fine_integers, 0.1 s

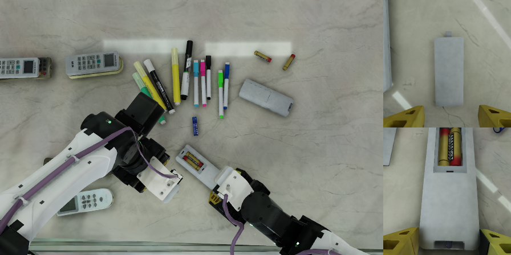R 186 -59 14, 48 57 -66, 77 -64 0, 44. L 213 92 36, -21 -25 -94, -78 63 1, 40. Camera 151 -1 847, 20 1 -98, 0 -100 -1
18603,-5864,1403,-23462,-10986,-10555,4426,21323,9212,3609,12238,-25494,1977,4017

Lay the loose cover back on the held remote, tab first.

18603,-5863,1403,-23474,-10991,-10560,3388,21470,9173,1955,12543,-26095,1549,4000
